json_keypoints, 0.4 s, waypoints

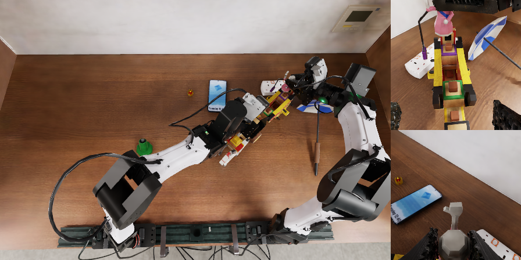R 459 -304 224, 70 60 -40, 67 -75 5, 21. L 361 -186 195, 56 -74 -36, -80 -60 -1, 74. Camera 14 29 860, 39 -2 -92, -2 -100 1
{"right": {"points": [375.8, -375.6, 272.3, 445.5, -288.7, 223.3, 473.0, -319.5, 225.2]}, "left": {"points": [293.4, -96.9, 239.2, 323.2, -214.4, 195.1, 398.5, -157.8, 195.7]}}

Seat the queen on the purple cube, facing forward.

{"right": {"points": [375.1, -379.6, 259.1, 448.6, -296.8, 210.6, 468.7, -319.4, 211.9]}, "left": {"points": [293.2, -96.9, 239.0, 323.1, -214.3, 194.9, 398.2, -157.8, 195.6]}}
